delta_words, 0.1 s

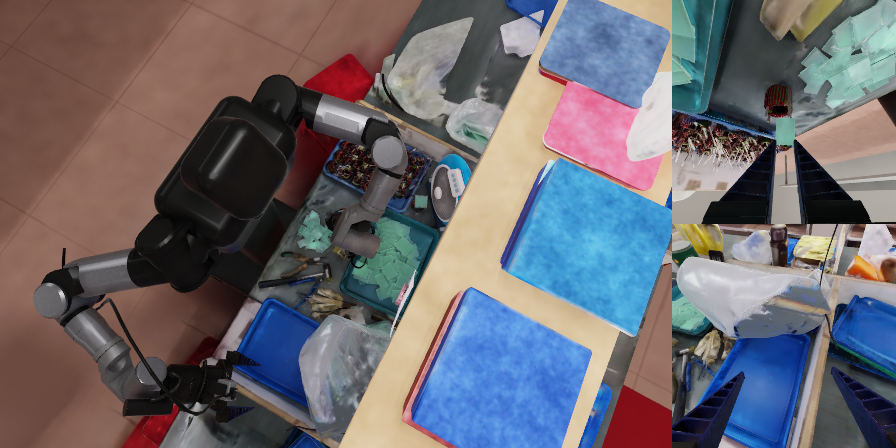R -216 1134 -152, 81 58 -9, -11 0 -99, 103. L 20 1279 370, -10 87 48, -98 -1 -19, 23. Camera 1375, 0 97 25, 100 0 0

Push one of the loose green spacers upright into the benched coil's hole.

L right 7 up 1 away 4 tipaway 4 ccw 8 close 6
